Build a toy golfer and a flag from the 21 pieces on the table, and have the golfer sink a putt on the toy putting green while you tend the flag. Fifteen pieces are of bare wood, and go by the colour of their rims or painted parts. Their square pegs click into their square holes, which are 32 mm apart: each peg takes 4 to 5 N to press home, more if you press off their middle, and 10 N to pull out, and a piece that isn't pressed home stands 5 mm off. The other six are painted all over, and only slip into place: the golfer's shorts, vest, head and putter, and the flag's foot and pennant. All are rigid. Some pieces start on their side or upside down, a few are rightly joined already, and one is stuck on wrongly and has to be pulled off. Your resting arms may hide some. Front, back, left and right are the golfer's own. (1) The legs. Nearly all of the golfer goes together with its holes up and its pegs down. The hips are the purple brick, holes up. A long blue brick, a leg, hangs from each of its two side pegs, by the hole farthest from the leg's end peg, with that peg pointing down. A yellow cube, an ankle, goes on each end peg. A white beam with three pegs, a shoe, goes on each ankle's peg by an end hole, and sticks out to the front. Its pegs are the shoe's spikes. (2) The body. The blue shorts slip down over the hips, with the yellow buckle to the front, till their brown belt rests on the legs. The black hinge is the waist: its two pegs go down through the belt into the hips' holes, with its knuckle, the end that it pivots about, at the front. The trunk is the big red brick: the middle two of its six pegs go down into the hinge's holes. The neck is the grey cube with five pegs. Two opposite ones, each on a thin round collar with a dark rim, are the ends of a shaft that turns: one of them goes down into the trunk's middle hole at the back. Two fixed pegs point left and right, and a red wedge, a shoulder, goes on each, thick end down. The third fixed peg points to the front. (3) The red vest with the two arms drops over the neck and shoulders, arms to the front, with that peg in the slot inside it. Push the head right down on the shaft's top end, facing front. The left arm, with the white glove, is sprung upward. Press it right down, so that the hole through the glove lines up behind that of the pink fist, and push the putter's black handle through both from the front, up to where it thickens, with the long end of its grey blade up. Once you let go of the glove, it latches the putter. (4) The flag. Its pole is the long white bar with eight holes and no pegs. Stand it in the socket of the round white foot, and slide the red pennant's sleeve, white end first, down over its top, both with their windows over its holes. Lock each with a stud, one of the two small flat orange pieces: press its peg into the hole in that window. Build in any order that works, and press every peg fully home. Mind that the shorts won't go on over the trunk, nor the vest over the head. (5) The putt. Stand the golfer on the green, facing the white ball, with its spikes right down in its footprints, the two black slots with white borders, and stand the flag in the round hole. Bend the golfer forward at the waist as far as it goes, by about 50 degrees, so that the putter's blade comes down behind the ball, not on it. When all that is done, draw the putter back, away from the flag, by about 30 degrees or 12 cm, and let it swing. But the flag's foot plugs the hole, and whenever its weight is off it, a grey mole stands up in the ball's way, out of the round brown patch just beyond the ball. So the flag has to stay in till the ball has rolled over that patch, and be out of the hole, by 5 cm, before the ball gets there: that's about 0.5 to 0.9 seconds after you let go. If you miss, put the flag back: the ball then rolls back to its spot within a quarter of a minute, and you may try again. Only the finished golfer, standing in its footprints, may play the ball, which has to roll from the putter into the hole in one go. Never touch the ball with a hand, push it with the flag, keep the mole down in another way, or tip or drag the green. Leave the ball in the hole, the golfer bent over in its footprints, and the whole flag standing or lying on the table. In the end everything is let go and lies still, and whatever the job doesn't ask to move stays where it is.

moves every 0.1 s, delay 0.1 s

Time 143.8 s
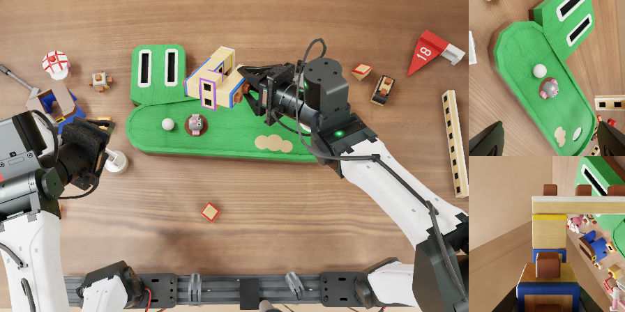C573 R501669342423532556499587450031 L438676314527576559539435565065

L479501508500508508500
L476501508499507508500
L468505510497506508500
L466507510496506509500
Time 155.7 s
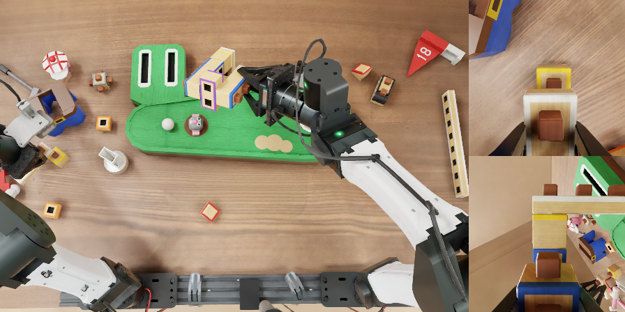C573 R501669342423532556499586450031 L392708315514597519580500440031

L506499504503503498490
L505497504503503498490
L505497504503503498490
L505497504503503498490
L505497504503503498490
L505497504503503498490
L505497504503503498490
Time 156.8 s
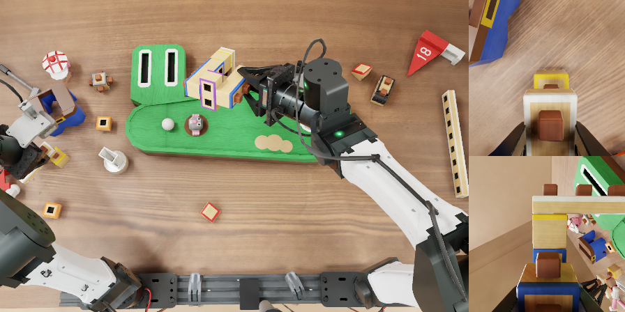C573 R501669342423532556499586450031 L393709315516597520578500438031

L500497502
L500497502
L500497502
L500497502
L500497502
L500497502
L500497502
L500497502
L500498502
L499498502
L499498502
L498498502
L498498502
L499501502
L499504502
L500505502499500500490
L500508501
L500510501498500499490
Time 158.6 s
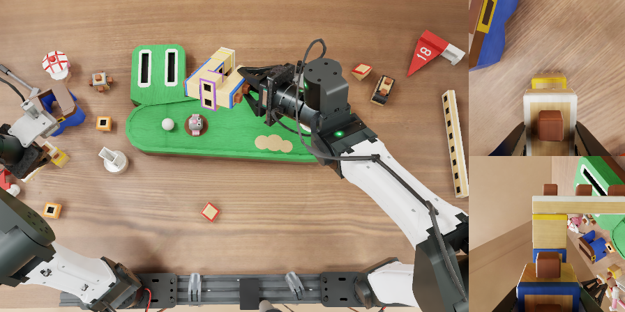C573 R501669342423532556499586450031 L394709316517596520578499437031

L499509501
L499506501
L499503501
L499502501
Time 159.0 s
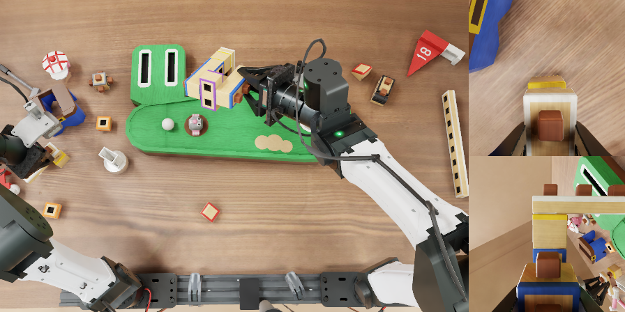C573 R501669342423532556499586450031 L395711316519597518577497437031

L499502500
L498502500
L498502500
L498502500
L498502500
L498502500
L499502499
hold
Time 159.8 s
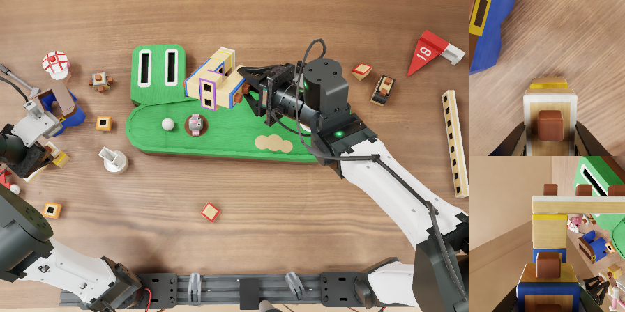C573 R501669342423532556499586450031 L394711316518597519577498437031

L500501498
L500501498
L500501498
L500501498
L500501498
L500501498
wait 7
L499503501500498499490
L499505501499495498490
L500508501499496498490
L501509501499497498490
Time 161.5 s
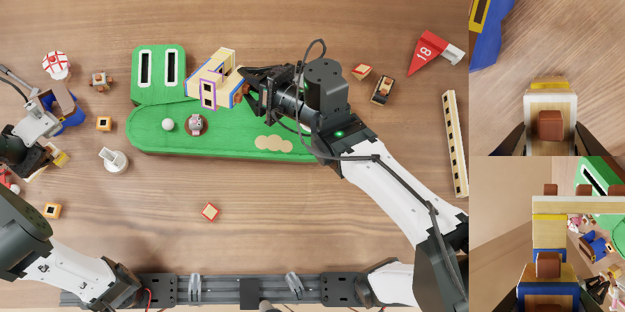C573 R501669342423532556499586450031 L394713316518597519579497439031

L501506500
L501504500
L501503500
L501503500
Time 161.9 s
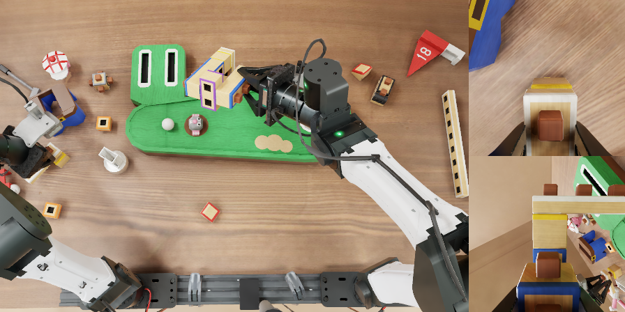C573 R501669342423532556499586450031 L394713316518597519580497440031

L501503500
L502503500
L502503501
L501503500
L501503500
L501503500
L501503500
L501503500
L501503500
L501503501
L501504498499500500490
L500504496499499501490
L500504494
L500505492498499502490
L500505492497499501490
L500506492496499501490
L500506492496499501490
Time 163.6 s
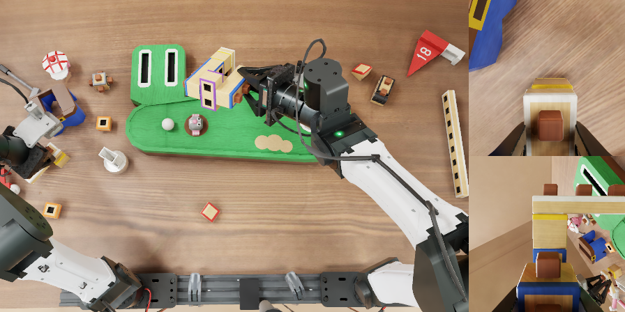C573 R501669342423532556499586450031 L394713316517597520580498440031

L500506492496499501490
L501505494497500500490
L501504497499500500490
L501505496
L501505496
L501505496
L501505496
L501505496
L501505496
L501505496
L501505496
L501496496
L501488497
L500480498
L498471501
L493476506503500504490
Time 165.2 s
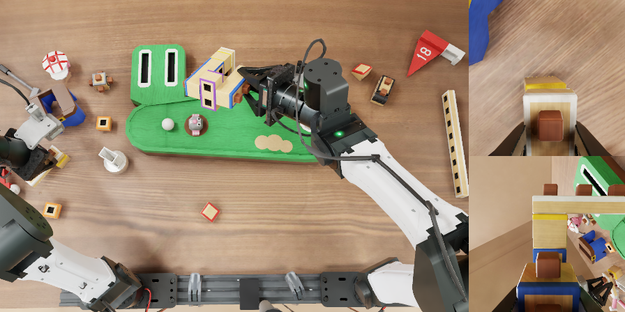C573 R501669342423532556499586450031 L396712314521597516580493440031

L491484508505500505490
L493490506504500504490
L494493505504500504490
L495495504503500503490
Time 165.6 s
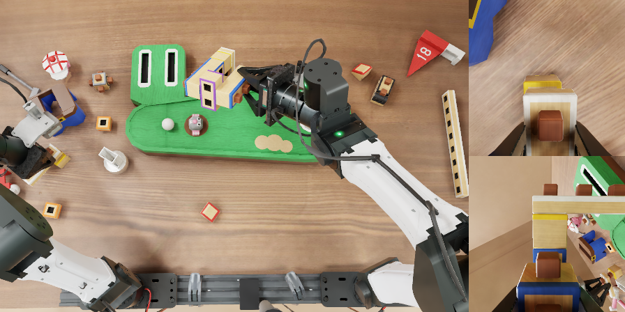C573 R501669342423532556499586450031 L395711315519597517580494440031

L498497502502500502490
L499497500
L499496500
L499495501
